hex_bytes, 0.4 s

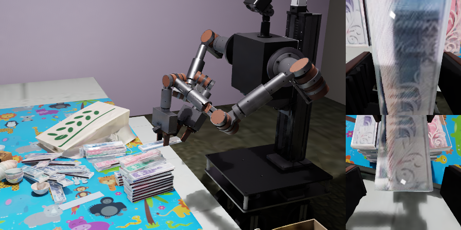R 30 742 1743, -54 77 -35, -55 0 84, 66. L -46 746 1694, -8 100 -5, -54 0 84, 50. Camera 946, 0 34 94, 100 0 0

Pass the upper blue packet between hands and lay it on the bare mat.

805BF288676A7F589D1329B457684E7F381989C653
